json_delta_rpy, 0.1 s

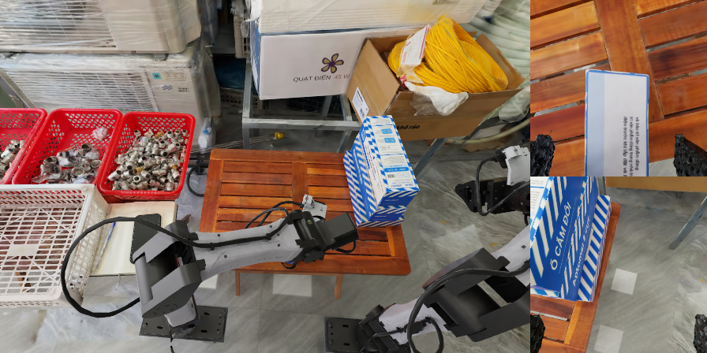R 299 -430 283, 63 18 -75, 25 -97 -2, 93. L 213 -45 125, 48 0 -88, -21 -97 -11, 76. Camera -81 39 867, 53 2 -85, 8 -100 2

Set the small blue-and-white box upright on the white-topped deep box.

{"right": {"grip": 1.00}, "left": {"position": {"x": -0.2, "y": 0.0, "z": 0.4}, "grip": 0.80}}
